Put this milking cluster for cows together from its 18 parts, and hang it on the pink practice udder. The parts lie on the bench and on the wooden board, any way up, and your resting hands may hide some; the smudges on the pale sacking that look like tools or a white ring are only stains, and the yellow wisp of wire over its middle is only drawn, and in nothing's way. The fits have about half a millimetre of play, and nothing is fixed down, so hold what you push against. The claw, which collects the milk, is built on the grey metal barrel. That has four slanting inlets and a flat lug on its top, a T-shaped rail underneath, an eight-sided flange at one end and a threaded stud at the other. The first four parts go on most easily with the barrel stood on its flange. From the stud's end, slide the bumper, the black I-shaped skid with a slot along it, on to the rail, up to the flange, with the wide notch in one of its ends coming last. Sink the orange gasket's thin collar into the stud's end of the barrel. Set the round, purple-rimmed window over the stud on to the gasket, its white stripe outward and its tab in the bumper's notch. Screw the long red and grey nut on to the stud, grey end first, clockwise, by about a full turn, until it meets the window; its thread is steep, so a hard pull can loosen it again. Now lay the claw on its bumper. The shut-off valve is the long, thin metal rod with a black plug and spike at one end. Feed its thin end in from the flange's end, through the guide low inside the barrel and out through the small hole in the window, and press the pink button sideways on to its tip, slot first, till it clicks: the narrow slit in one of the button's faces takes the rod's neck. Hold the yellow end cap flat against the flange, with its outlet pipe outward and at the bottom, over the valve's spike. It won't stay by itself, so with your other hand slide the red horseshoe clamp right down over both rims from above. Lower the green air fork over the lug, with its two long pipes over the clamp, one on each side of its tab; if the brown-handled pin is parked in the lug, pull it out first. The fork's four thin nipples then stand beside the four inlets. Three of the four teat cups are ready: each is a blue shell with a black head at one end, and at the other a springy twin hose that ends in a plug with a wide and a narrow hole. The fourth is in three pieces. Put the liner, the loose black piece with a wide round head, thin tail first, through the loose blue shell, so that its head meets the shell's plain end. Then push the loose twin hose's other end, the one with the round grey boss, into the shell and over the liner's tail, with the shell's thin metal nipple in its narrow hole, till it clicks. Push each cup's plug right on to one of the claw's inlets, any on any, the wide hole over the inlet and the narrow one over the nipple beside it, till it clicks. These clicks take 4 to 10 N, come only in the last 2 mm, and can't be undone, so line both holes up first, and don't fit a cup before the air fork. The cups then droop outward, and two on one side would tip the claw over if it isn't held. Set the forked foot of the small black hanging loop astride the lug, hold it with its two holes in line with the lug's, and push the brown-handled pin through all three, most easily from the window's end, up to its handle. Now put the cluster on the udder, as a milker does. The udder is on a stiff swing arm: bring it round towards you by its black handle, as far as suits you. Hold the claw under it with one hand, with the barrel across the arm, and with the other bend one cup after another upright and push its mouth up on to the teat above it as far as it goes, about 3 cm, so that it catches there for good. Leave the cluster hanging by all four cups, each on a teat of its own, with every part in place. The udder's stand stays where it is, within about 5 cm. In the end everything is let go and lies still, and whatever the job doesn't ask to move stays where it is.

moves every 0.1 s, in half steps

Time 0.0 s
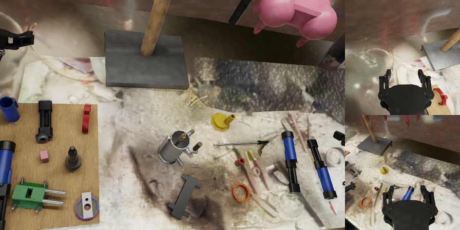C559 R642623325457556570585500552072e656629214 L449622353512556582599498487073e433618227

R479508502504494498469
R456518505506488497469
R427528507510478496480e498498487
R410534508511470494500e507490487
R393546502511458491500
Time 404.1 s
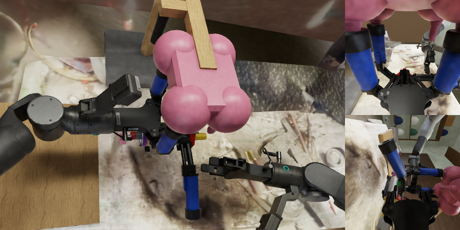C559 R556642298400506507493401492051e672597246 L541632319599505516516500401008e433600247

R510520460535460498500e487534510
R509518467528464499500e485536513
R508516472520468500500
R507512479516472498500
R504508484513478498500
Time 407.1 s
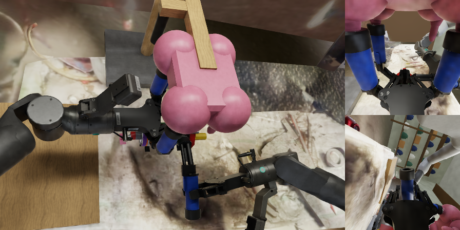C559 R547650284405509472501406467039e664610254 L541632319599505516516500401008e433600247

R500500500500500500460
R501500501501500499471
R501500501501500499471
R500500500500498500471
hold
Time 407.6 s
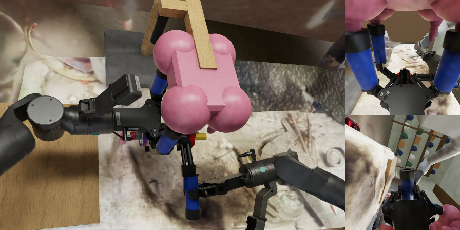C559 R547650284405509471501406467030e664610254 L541632319599505516516500401008e433600247

hold
hold
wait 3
R500494500490502499490
R500488500480502498490
R499482499470502496490
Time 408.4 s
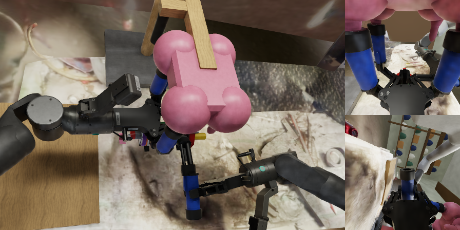C559 R546648284405507471499403477030e664610254 L541632320598506516516500401008e433600247

R497478500466502495490
R499476501459502494490
R500474503453502494490
R502478504452502493490
R500480506452502493490
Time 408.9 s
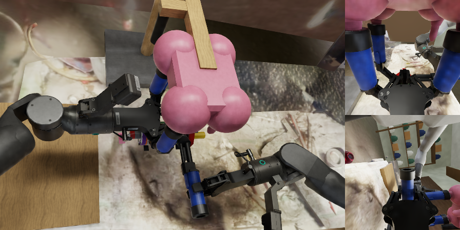C559 R546641284404500471494402519030e664609256 L541632320598506517517500401008e433600247

R500480508452502493490
R502482510452502493490
R502484513453502491490
R502486516453502491490
R500486517453502491490
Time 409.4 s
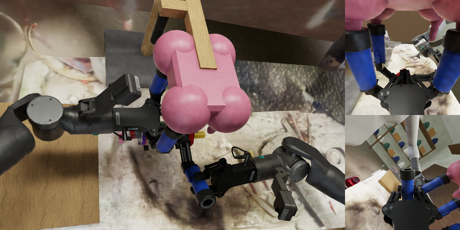C559 R545635286404492474490420560030e664604261 L541632320598506516517500401008e433600247

R502488518450502491490
R502492521450502491490
R500494523452502490490
R499496524452502490490
R499496524453502491490e500502500
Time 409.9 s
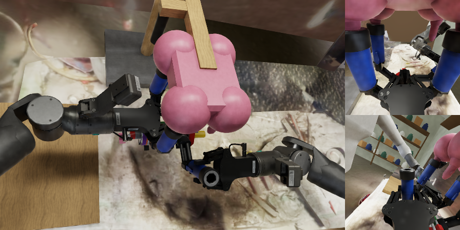C559 R545631292403488479487455589030e663598265 L541632319599506516516500401008e433600247

R499498527452502493490e501508496
R501498528449504493490
R499502527450502491490
R499502527450502491490
R501506525457502492490
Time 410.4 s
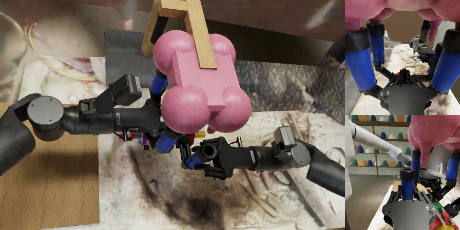C559 R544629299402486487487499599030e663599265 L541632319599506516516500401008e433600247

R500508520462502494490
R500508517469502495490
R502508513477500495490e501510493
R503508508484500496490e501510493
R503506506490502499490
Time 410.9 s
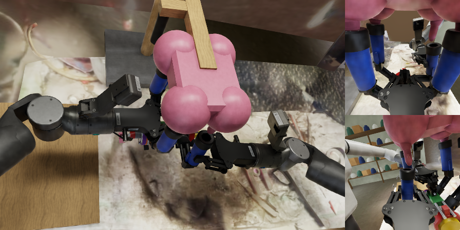C559 R544629302401486491488520597030e663600265 L541632319599506516516500401008e433600247

R503508503
R504508501
R504508501
R504508501
R504508501
R504508501
R501506501
R501504501
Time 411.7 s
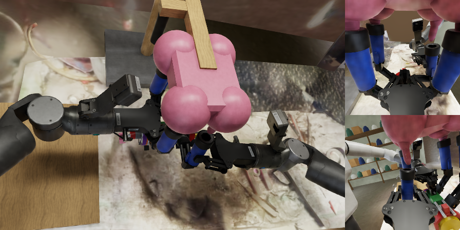C559 R544629302401486491488521597030e663600265 L541632319599506516516500401008e433600247

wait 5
R503496503499498499490
R504492504499494499490
R503480503
R500474503504498501490
R497466503511500503490
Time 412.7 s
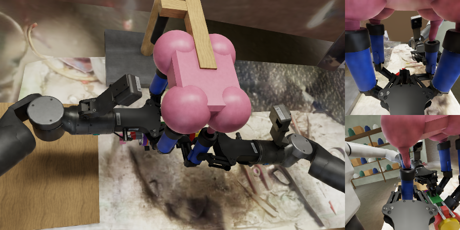C559 R544627303401487489486521597030e663598265 L541632319599506516516500401008e433600247

R496464504516500504490
R497464506518500504490
R496468507518498504490
R497472509516500504490
R497478509513500504490
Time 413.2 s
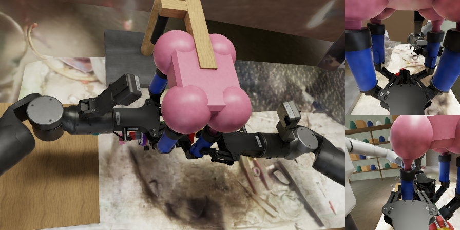C559 R544622304402487487486509599030e663597266 L541632320598506517517500401008e433600247

R496482507510500504490
R497484506509500503490
R497486503506500503490
R497490503
R499492501
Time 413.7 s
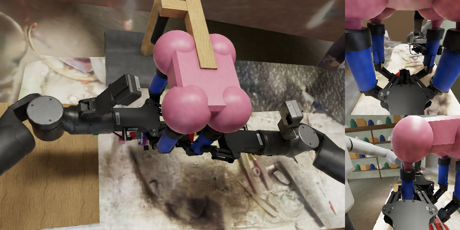C559 R544620305402487487486506599030e663597266 L541632320598506517517500401008e433600247

R497492500
R497492500
R497492500
R497492500
R497492500
R497492500
R497494500
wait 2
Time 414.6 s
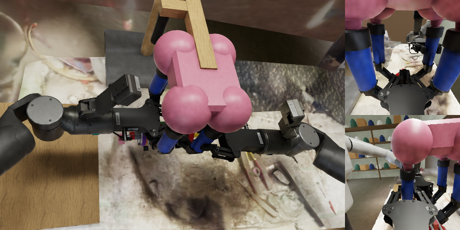C559 R544619305402486487486505599030e663597266 L541632319598506516516500401008e433600247

hold
R499500499500498500518
R499502499500500500518
R499502499500500500516
L497502503
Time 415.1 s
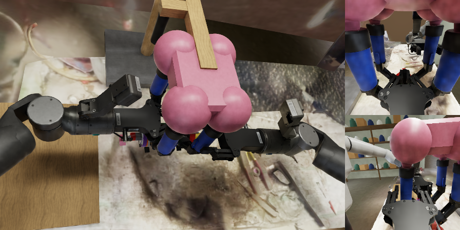C559 R544620306402486487486504599046e663597266 L541632319599505516516500401008e433600247

R501500496 L497502503
R500500494 L497502503
R498500496 L497502503
L497502503
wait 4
L500504500
L500506500
L500510500
L501514499
L501516499
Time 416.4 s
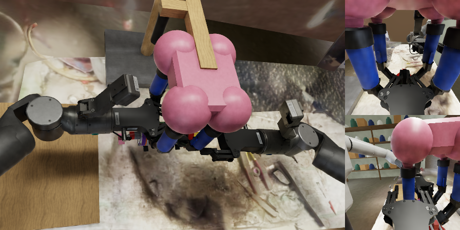C559 R544620305402486487486504599047e663597266 L540633320598505517517501401008e433600248

L503516497
L503514497
L501514496
L501514496
L503512494
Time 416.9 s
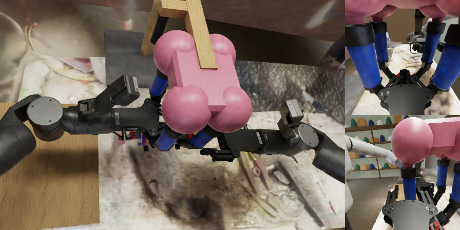C559 R544620305402486487486504599047e663597266 L541633320598504517517501401008e434600248

L503512494
L503512494
L503512494
L503512494
L503512494
L501510496
L500508497
L500506497
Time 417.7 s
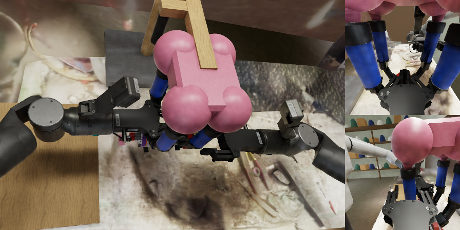C559 R544620305402486487486504599047e663597266 L541634320599505516516500401008e434601248

L500504497
hold
hold
hold
L499500501500500500516
L499500501500500500516
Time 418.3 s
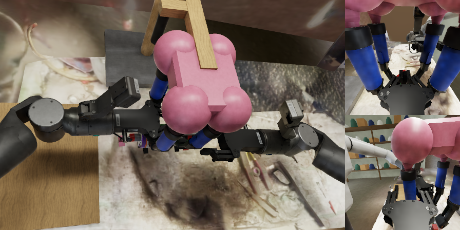C559 R544620305402486487486504599047e663597266 L541634320599504516516501401015e434601248

L499502501500500500513
L499508499
L499508499
L497508500
L497508500
L497510500
L497510500
L497508500
L497508500
L497508500
L497510500
L497510500
L499508499
L499508499
L499508499
R510500501 L489506497
R520502502 L479506496
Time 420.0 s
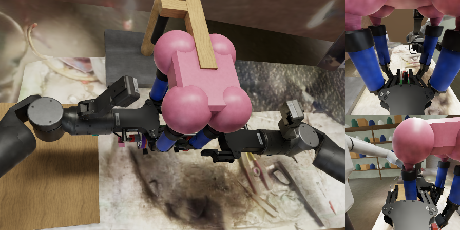C559 R544620304402486486485504599047e663597266 L540633319599504516516501401022e433600247

R536504509 L463506495
R544506512 L453504494
R554504513 L442506494
R561500514 L439506494
R561494517 L433504494
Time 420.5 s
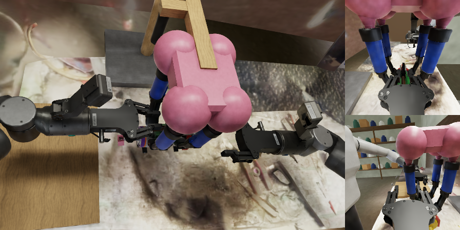C559 R555620305402486485485504599047e666595262 L530633318599504515515501401022e430598243

R555490514 L429500493
R544490512 L433498494
R536492512 L438496496
R524494509 L450496497
R514496508 L459498499
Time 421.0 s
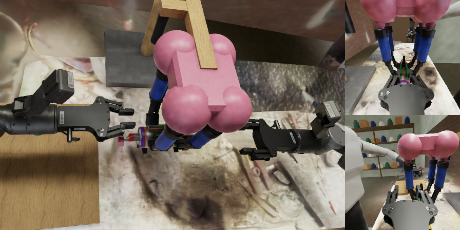C559 R565619307402486486485504599047e669593258 L514630316599504516516501401022e426595236

R507496507 L473502499
R506496506 L480504500
R503498506 L490504499
R503498506 L494504500
R502498504 L497504500
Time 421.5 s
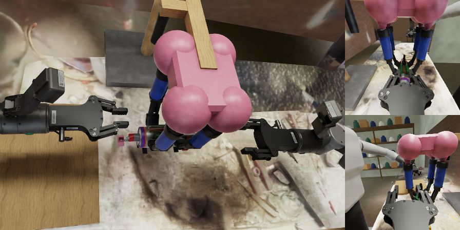C559 R566619307402486486485504599047e669592258 L512630315599504516516501401022e426595235

R502498504 L497504500
R502498504 L497504500
R502498504 L497504500
R502498504 L497504500
R502498504
R502498504
R503498503
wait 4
R496512507501500496460 L508514500499500501478
R493524516501500493460 L516526501499502501478
R488538524503500489465 L527542501499502501488
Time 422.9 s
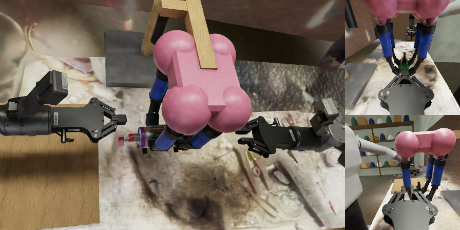C559 R565622310401490487486504599008e668593260 L513634316599506516516500401000e427596237

R485550530504500484485 L534552502
R482558536504500482500 L535556501497502500500
R481564540505500480500 L535554501
R481566540507500481500 L534534502
R481566540507500481500 L534516502500502500500
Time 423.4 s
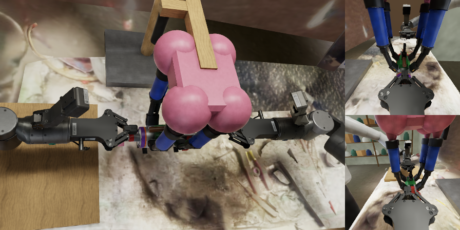C559 R561635318401505487487502599000e663596267 L520645316599506515515499401000e430601242

R475554532504500484500 L526502502
R469540523504500487500 L518500501
R468522508501498493500 L510498501
R467510499e489516506 L506498500
R476506496e494514500 L503498500
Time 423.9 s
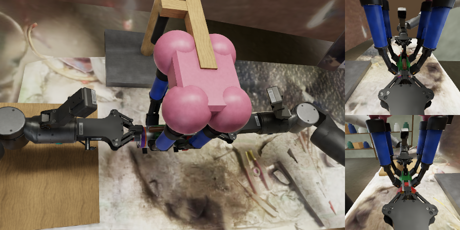C559 R554643323402514486486501599000e657599273 L523645317599506515515499401000e431602243

R484502496 L503498500
R493502496 L503498500
R496502496 L503498500
R496502496
R496502496
R497502497
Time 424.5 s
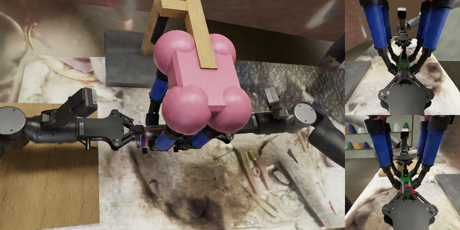C559 R553644323402514486486501599000e657600273 L524645317599506515515499401000e432602243

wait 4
R496500499 L504498501
R493500499 L510498501
R490502496500500503500 L514496503
R489502497 L517496502
R489502497500502503500 L516496501501500501500
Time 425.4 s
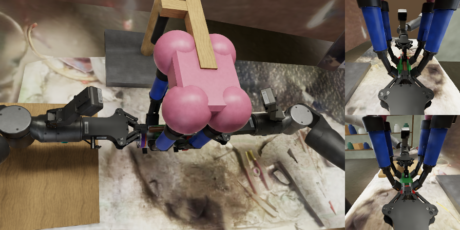C559 R551644322402513486486501599000e656601273 L526645317599506515515499401000e432602244

R490500499 L511498500
R494500497 L508500500
L506502500
L506502500
L504502498
L504502498
L506502497
L504502498
L506502497
L506502497
L504502496
L504502496
L504502496
L506502497
L506502497
L504500496
L504502496
L504502496
L503502497
R501500499 L501500496
R503498500 L500500497
R506498500 L497500497
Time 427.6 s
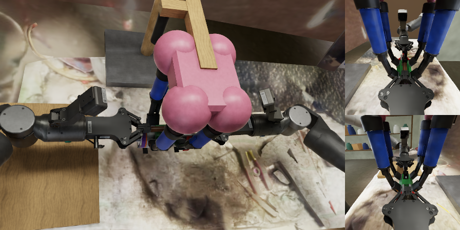C559 R550644322402512487487500599000e656601273 L528644318599507515515500401000e432602244

R520498502 L484500496
R531496505 L470500496
R540496510 L462500499
R538496512 L462498499
R533498512 L467498499
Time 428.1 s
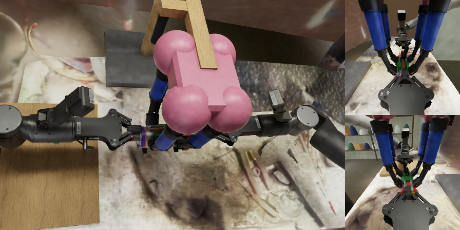C559 R556643322402512486486501599000e658600272 L522644316599507514514500401000e431601242

R529498511 L473498502
R521498509 L482500502
R514498508 L487500502
R510498507 L492500503
R509498505 L494498503
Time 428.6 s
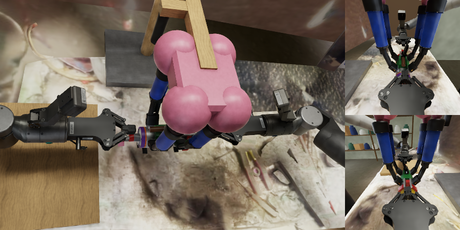C559 R558643323402512486486501599000e658600271 L519644316599507514514500401000e430601241

R509498505 L494498503
R507498507 L494498503
R506498506 L496498504
R506498506 L497498503
R506498506 L497498503
R506498506 L497498503
R506498506 L494500503
R504500504 L494500503
R503500503 L497500503
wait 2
R514500503500500503540 L486498500500500500540
R524498504500500503540 L473498499500500500540
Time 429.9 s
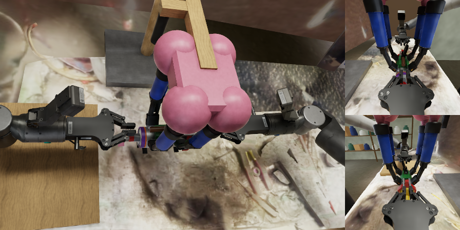C559 R560642324402511487487500599018e659599271 L518643316599507514514500401019e430600241

R538500506500500500540 L459498497500498500540
R544498506500500500521 L453498497500498500522
R540500508500502500508 L458498498500498500509
R530500506 L466498498
R520500502 L477500498
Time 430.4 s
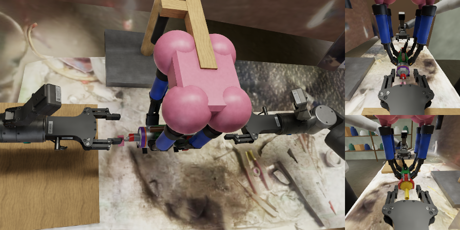C559 R569642325401511487487500599049e660599269 L509643314599506514514500401049e428599238

R511500503 L486500500
R506502500 L493500502
L496500502
hold
hold
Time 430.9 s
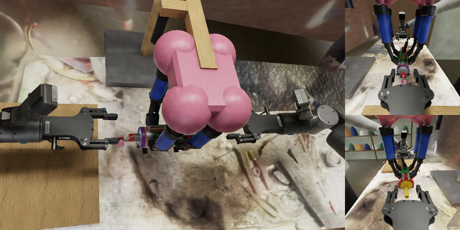C559 R570642325401511487487500599049e660599269 L508643314599506514514500401049e428599238

hold
hold
hold
hold
hold
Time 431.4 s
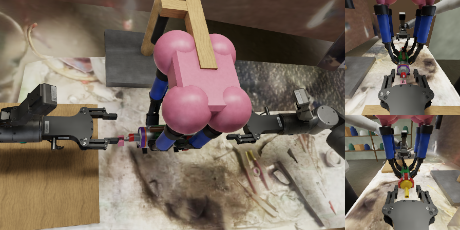C559 R570642325401511487487500599049e661599269 L508643315599506515515500401049e428599238

hold
hold
hold
hold
hold
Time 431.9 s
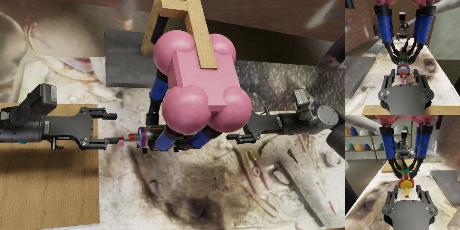C559 R570642325401511487487500599049e661599269 L507643315599506515515500401049e428599238

done
